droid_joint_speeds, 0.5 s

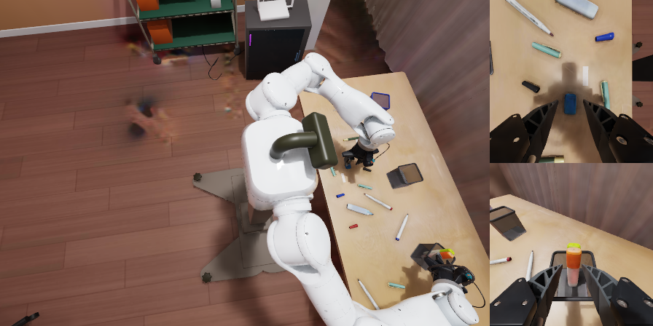R joints -46 -33 39 -63 46 19 39, 586 -337 107, 63 47 -62, 60 -80 0, 34. L joints 33 -49 -15 -96 3 50 -70, 393 93 52, 0 -17 -98, -100 1 0, 44. Camera -130 -199 1060, 4 33 -94, 99 -13 0

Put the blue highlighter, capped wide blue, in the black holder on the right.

[-0.29, 0.34, 0.19, -0.54, 0.58, 0.37, -0.32, 0.49, 0.00, 0.00, 0.00, 0.00, 0.00, 0.00, 0.00, 0.49]
